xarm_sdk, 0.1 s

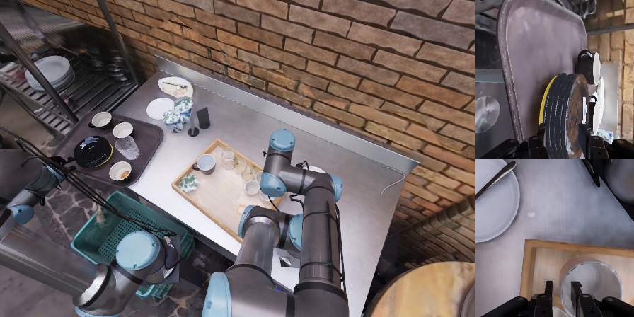R 229 -204 76, -1 0 -100, -79 61 1, 24. L 422 642 68, 70 -54 -47, 38 -29 88, 42. Camera -188 -47 1000, 51 -3 -86, -9 -100 -2
right.set_servo_cartesian([229.3, -203.5, 75.8, 179.5, -0.2, -127.9])
right.set_gripper_position(235)
left.set_servo_cartesian([421.5, 641.8, 68.2, 118.3, 0.2, 52.6])
left.set_gripper_position(405)

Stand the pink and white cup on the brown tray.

right.set_servo_cartesian([228.9, -202.8, 62.4, 179.4, -0.2, -127.9])
right.set_gripper_position(233)
left.set_servo_cartesian([406.2, 654.3, 123.4, 121.6, 0.0, 52.6])
left.set_gripper_position(400)
